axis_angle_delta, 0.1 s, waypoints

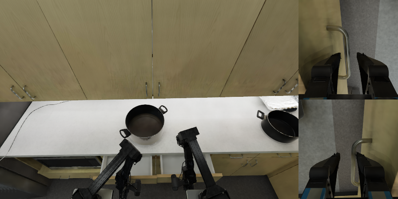R 149 -254 -112, 6 -1 -100, 100 2 6, 28. L 152 175 -113, 19 -1 -98, -98 5 -19, 28. Camera -90 -21 1077, 67 1 -74, -1 -100 -3

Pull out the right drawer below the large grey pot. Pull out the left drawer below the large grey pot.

right position: 6.0 -0.1 0.0; rotation: 0.01 -1.00 -0.05 8.5; gripper: 5.1
left position: 6.0 -0.1 0.0; rotation: -0.18 -0.91 0.37 4.3; gripper: 5.1
